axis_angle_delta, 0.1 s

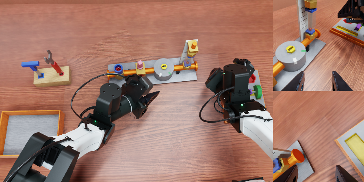R 376 -226 99, 73 -4 -68, -45 -78 -44, 43. L 323 -1 126, 52 -78 -35, -82 -57 7, 32. Camera 37 41 896, 35 1 -94, -3 -100 -2

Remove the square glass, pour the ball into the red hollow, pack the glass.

right position: 0.3 1.1 1.0; rotation: -0.76 -0.59 0.28 14.1; gripper: 4.2
left position: 0.0 0.0 0.0; gripper: 3.3
